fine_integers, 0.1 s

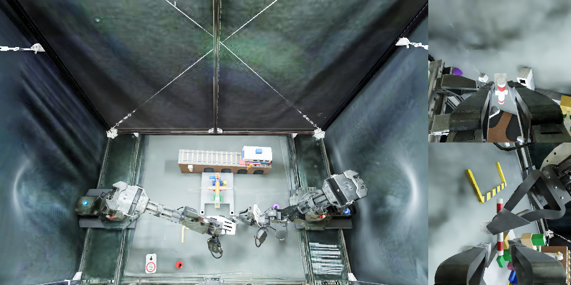R -50 -102 88, 4 90 -43, 35 40 85, 21. L -72 -80 82, 16 -56 -82, 29 82 -50, 14. Camera -228 7 1228, 44 0 -90, 0 -100 0
-5028,-10226,8760,-4805,-24896,-15740,2077,-7163,-8017,8157,3420,27691,-8191,1371

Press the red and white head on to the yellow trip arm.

-5045,-11724,9459,-4732,-24929,-15737,2164,-7163,-8017,8156,3448,27699,-8217,253
